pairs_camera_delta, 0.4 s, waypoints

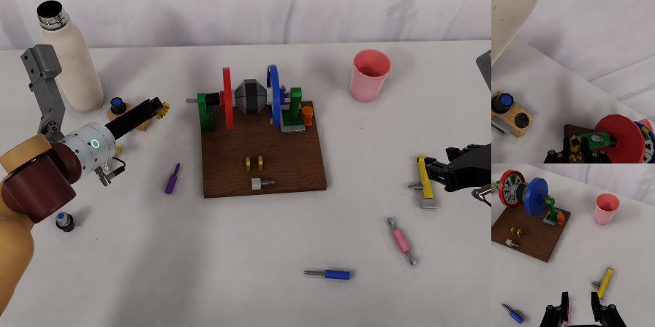R 252 -4 676, -30 -13 94, 89 -38 24, 27. L -147 -90 837, 39 -42 82, 75 -37 -54, 14. Camera 774, 0 -51 -86

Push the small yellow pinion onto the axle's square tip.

R: position x=+3 y=+1 z=-6 rotation rx=+0.2 ry=+0.2 rz=+0.0 grip=+1 | L: position x=-2 y=-8 z=-3 rotation rx=-5.3 ry=+5.8 rz=-10.7 grip=-14
